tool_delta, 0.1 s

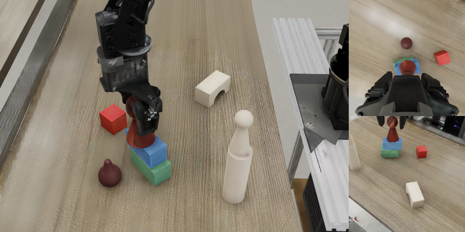R -45 347 377, 0 100 -1, -41 1 91, 50. Camera 460, 0 69 72, 100 0 0

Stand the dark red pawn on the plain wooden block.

R500500500500500500497
